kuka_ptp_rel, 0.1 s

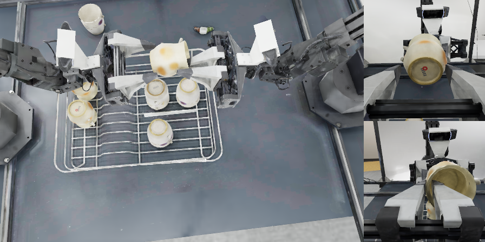R joints 1 -3 55 4 -64 -3, -10 -34 268, 1 98 19, 100 -1 0, 6. L joints 5 0 52 9 -62 -4, 21 26 252, -2 -98 18, -100 2 0, 61. Camera -298 -9 794, 33 -2 -94, -11 -99 -2

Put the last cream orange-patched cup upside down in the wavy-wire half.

R: GRIP(0.0)
L: PTP_REL {A1 0.22, A2 0.18, A3 -0.01, A4 -0.09, A5 -0.02, A6 0.01}
L: GRIP(58.1)
